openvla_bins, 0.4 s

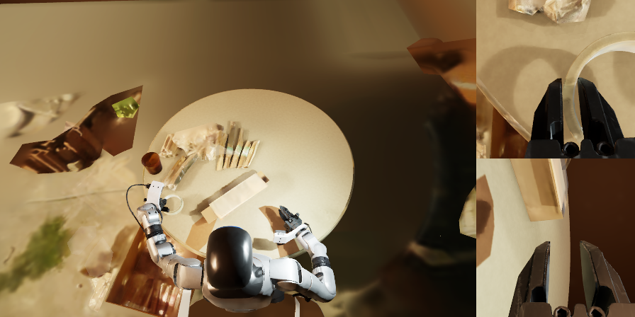R 177 211 1142, -52 -61 59, 5 -72 -69, 24. L -327 185 1222, 15 -13 98, 98 16 -13, 12. Camera 1171, -2 -55 -83

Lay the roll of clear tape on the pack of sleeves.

128 128 128 128 128 128 73 142 101 93 128 136 141 0
